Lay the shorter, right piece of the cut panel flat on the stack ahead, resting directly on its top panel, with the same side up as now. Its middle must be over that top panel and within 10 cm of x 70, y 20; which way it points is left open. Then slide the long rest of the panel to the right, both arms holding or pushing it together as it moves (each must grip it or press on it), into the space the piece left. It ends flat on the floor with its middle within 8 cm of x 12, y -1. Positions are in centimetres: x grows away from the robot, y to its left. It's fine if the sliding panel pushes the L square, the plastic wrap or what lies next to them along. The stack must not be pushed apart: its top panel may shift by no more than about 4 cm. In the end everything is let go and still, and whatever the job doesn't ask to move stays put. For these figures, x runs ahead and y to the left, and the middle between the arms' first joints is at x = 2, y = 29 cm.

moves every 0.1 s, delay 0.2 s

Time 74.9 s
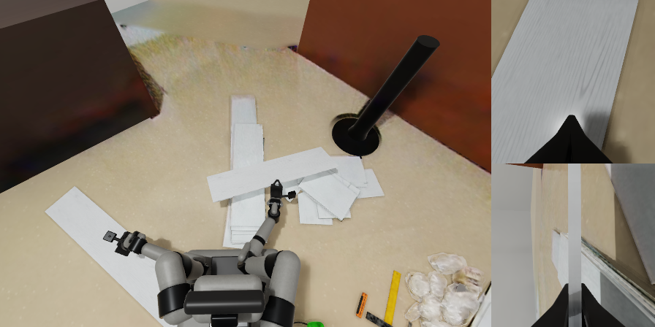C562 R555796383519527594507595471007e511754264 L346802291433573515528505596000e455757259

R469501512 L483507483504489497500
R465501514499499499493 L493505497503496498500
R463497517500499499493 L497500501
R463494518e501496508 L501501502e502494509
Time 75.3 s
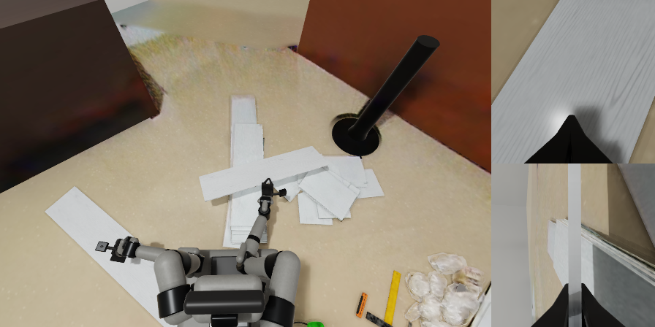C562 R543799386518529594508595469007e510754264 L340806283434575508512501599000e451753265

R476488515501499499493e506499505 L501501502e503493510
R482488514 L503502506
R488493510 L506506507
R483495510 L504505503
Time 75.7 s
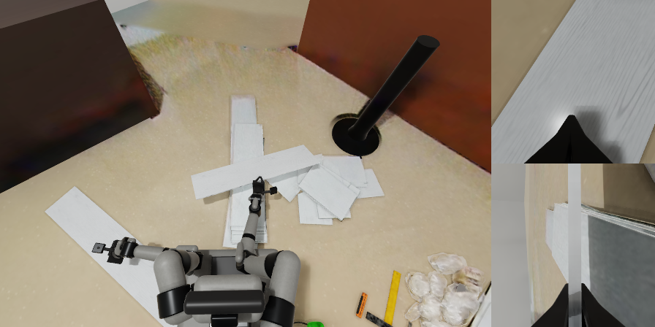C562 R532800389517530594508594468007e510753265 L338804281432574506510502599000e451752267

R482491511501498499493 L502503500
R483486513e504498506 L501502500
R485485513e506499505 Le501494508
R487488510 Le501494509
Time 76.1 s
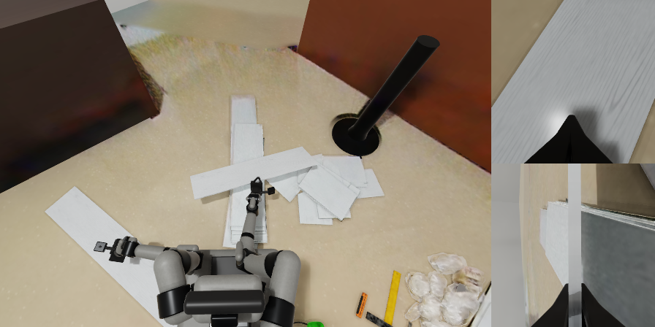C562 R529803390518532593508594466007e510752267 L339805283434574508511500599000e451752268

R492492507500499498493 L500499502
R490492507 L499498502
R488491509
R490489509
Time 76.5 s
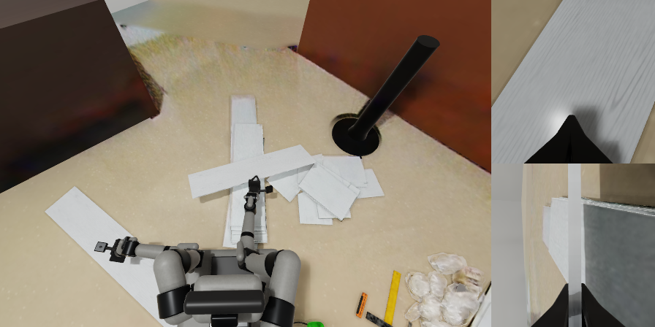C562 R526802391518532593509594466007e512752268 L339806283434575507512500599000e451751269

R491486509
R493486508
R493486508
R493486508
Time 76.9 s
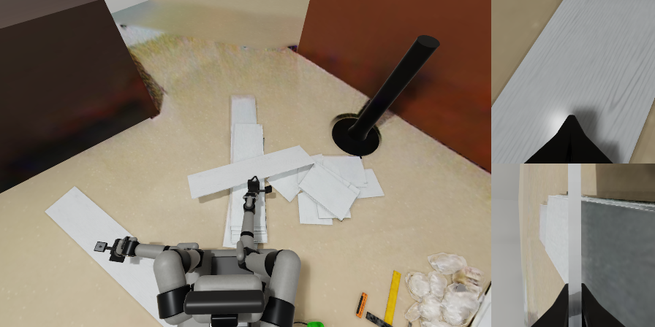C562 R525803391517533593509593465007e512752268 L339805283433574508512500599000e451750270

R493486508
R494488507
R498492505
R501497502
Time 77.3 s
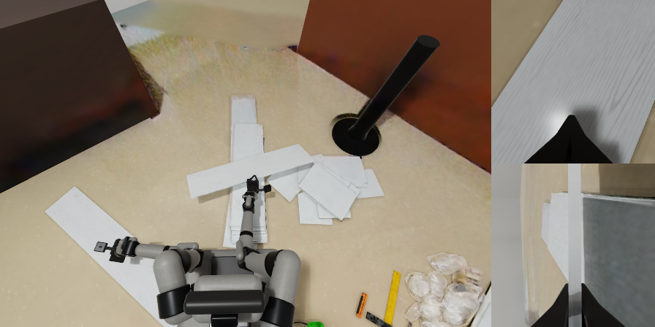C562 R523801393517532593510594466007e511752269 L339805283434574508512500599000e451750270

hold
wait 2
R501506500
R501512500
R500517499
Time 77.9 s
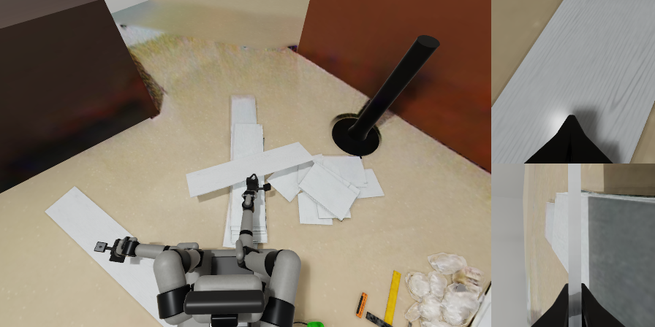C562 R523800394517531594510594467007e511751269 L339805283434574508512500599000e451750270

R498517499
R499515500500500500505
R501514500e512498508
R501504499497499499524e510502501
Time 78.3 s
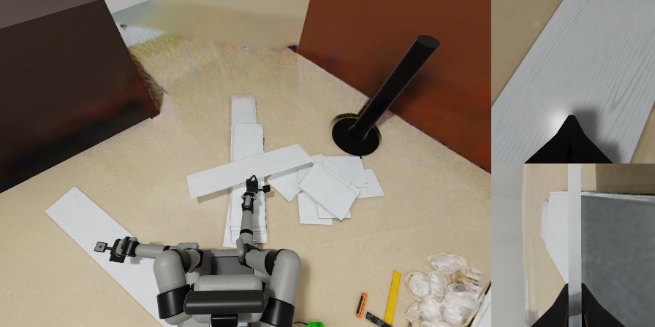C562 R523806393517531594510594467007e512750272 L339805283434574508512500599000e451750270

R500495499494498498524
R501504496488495499540
R499520491484491500535
R500528489487488501536
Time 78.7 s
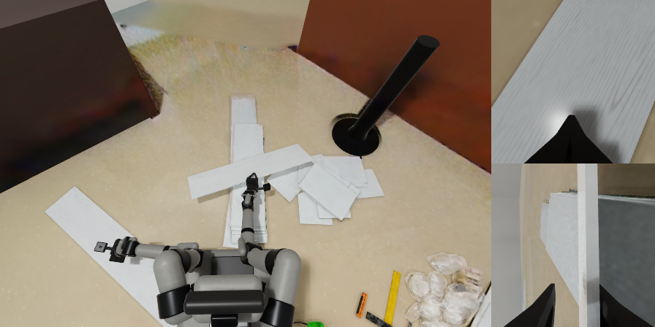C562 R523803395516533593511593465034e515750273 L339805283434574508512500599000e451750270

R505526491492489503519
R507523488494493503512
R507519484495495502505
R506515479496498501500
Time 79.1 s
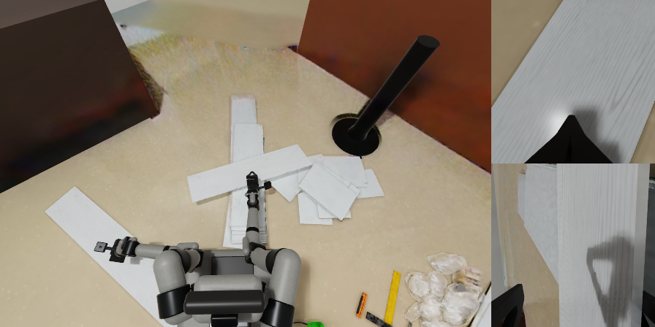C562 R521809394502545590515588456075e518751273 L339805283434574508512500599000e451750270

R507515476496499500500
R510509474495495495500
R515504473495491490500e501514475
R519497477496489486491e504512478
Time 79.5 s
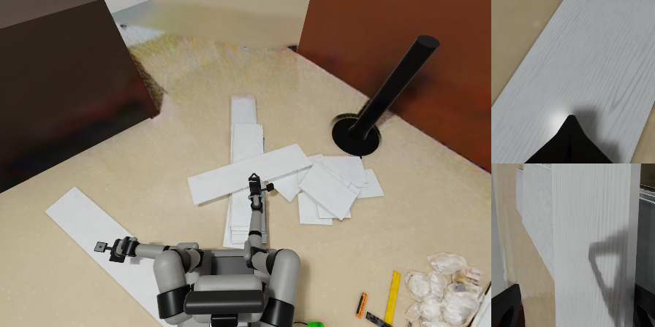C562 R524809390499545589517588456079e520754268 L339805283434574508512500599000e451750270

R518498478495489486491
R516502477493488485489
R520502476493488483495
R521501477494487483492e512507485
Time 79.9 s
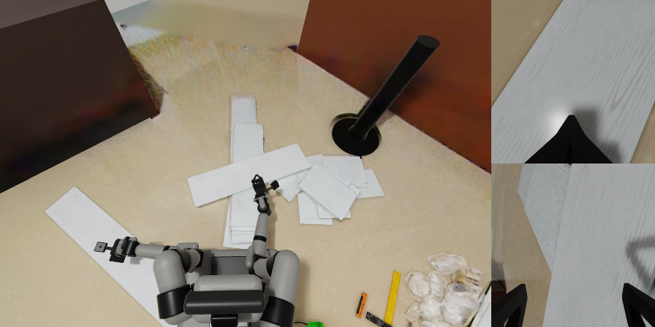C562 R529800385493545589539583461069e523758262 L339805283434574508512500599000e451750270

R519500478494487483495e509505488
R514507483495494491500
R505513488496498497500
R502519489495500500500
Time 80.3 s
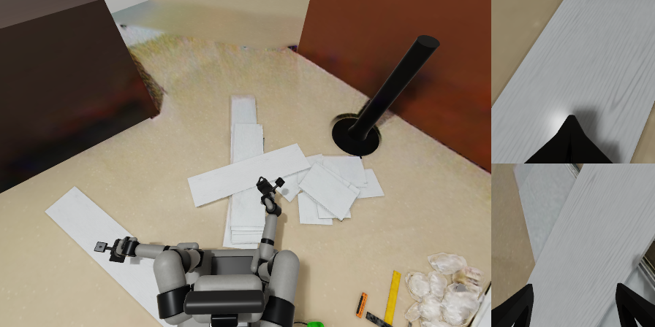C562 R536794381489548587562572468060e528760258 L339805283434574508512500599000e451750270

R502519490495500500500
R502518490495500500500
R501518490495500500500
R502514492496500500500
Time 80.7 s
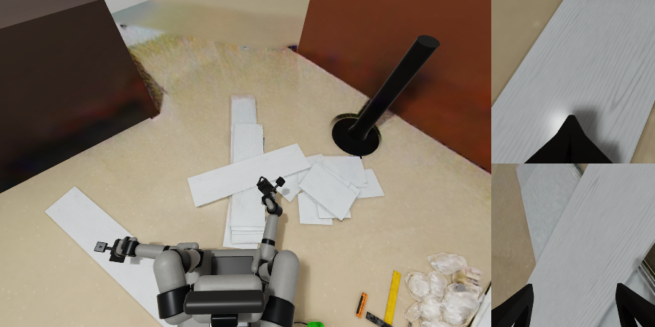C562 R536793381489548587563571469060e528760257 L339805283434574508512500599000e451750270

R502509494
R502504498
R501502499
hold
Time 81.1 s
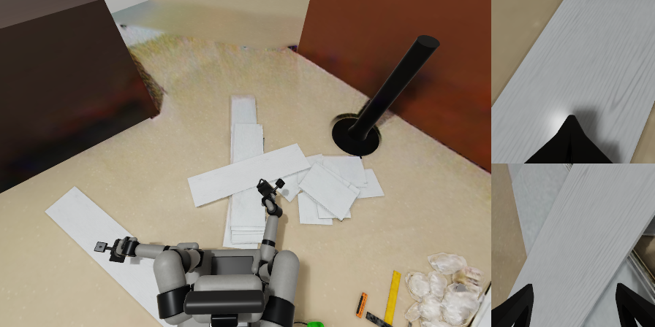C562 R536797379488551585563570466060e529760257 L339805283434574508512500599000e451750270

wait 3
R501499501501500499500e502500499
R502497503502499496500e506500499
R503494507504497492500e512500500
R502491511506495487500e518499501
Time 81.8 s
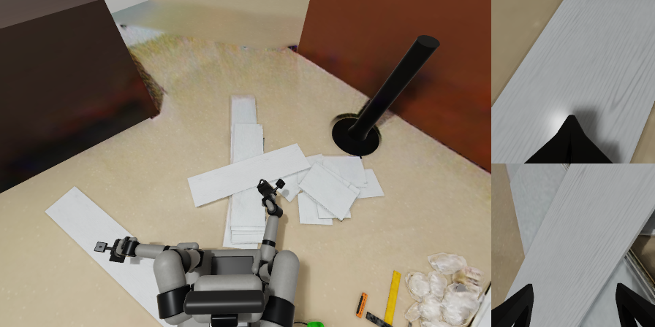C562 R537798378489552585564569466060e530760256 L339805283434574508512500599000e451750270

R504485515508494483500e524498502
R504482516510492480500e530496503
R504480516512490477500e536493503
R503480514514488474500e541490503
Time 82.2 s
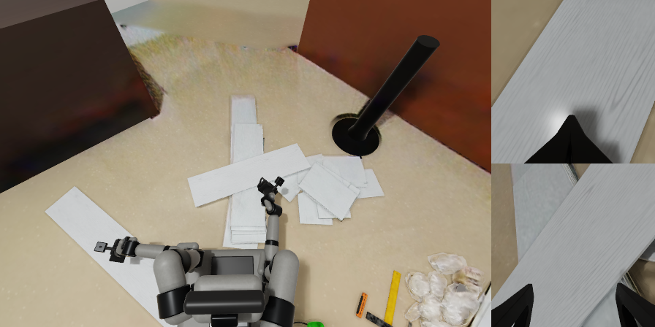C562 R539795382493547588577558475060e537760256 L339805283434574508512500599000e451750270

R502480511515485472500e544486503
R500481506515482470500e547482503
R499483500515479469500e550476503
R497488492515476468500e551471503
